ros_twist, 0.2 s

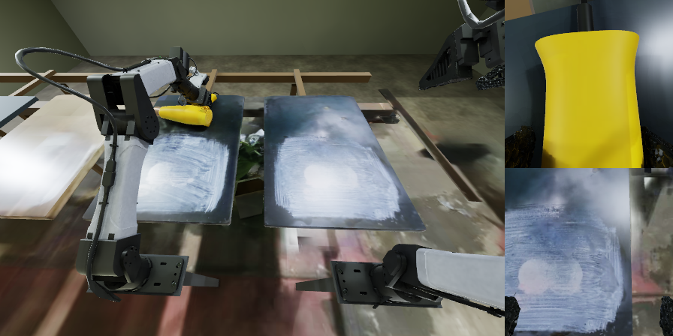R 277 -328 302, 50 -1 -86, -1 -100 0, 94. L 641 253 18, 53 -17 -83, -28 -96 1, 69. Camera -19 4 453, 58 3 -81, 3 -100 -2

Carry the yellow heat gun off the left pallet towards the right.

right_twist: {linear: {x: 0.000, y: 0.000, z: 0.000}, angular: {x: 0.00, y: 0.00, z: 0.00}}
right_gripper: {position: 0.094}
left_twist: {linear: {x: -0.032, y: -0.017, z: 0.104}, angular: {x: 0.00, y: 0.00, z: 0.00}}
left_gripper: {position: 0.040}
